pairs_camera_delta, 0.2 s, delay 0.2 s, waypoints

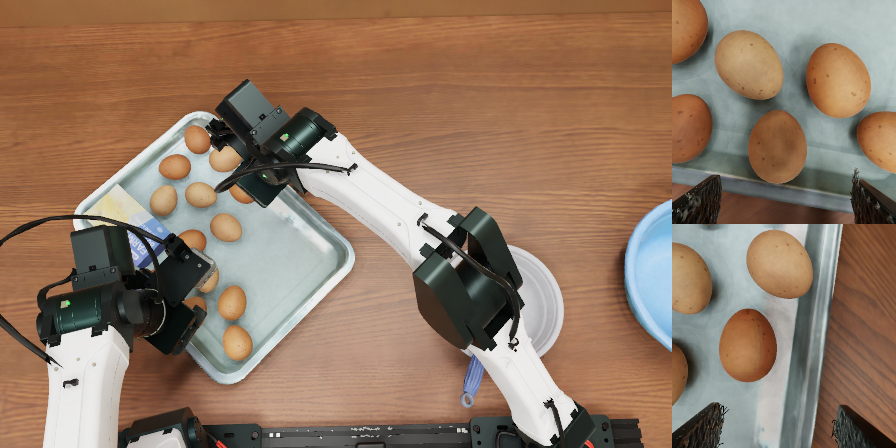R -114 -79 883, -30 5 95, 61 -76 23, 50. L -221 121 813, 17 10 98, 82 54 -19, 63. Camera 898, -1 -34 -94

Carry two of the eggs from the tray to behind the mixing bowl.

R: position x=-18 y=+5 z=+4 rotation rx=-1.2 ry=-2.6 rz=-1.8 grip=+1 | L: position x=+0 y=+0 z=+5 rotation rx=+1.1 ry=+2.7 rz=+1.7 grip=+1
